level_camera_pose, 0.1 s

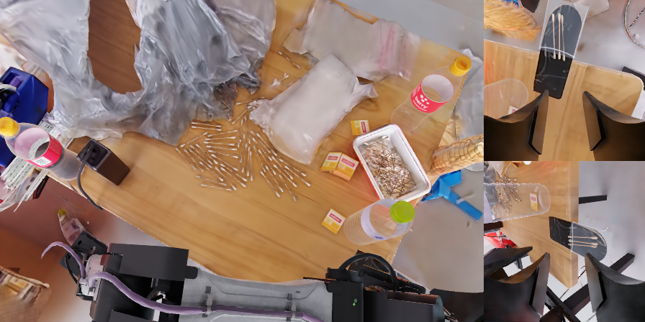R 370 679 -41, -36 59 72, 56 76 -35, 45. L 246 677 -34, 62 78 -1, -29 22 -93, 44. Camera 758, 0 95 31, 100 0 0
R593670240464559572556576465045 L562669242562578499471522407044

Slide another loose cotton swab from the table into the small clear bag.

R591663239463558572554577465045 L559663245565576501473524407045
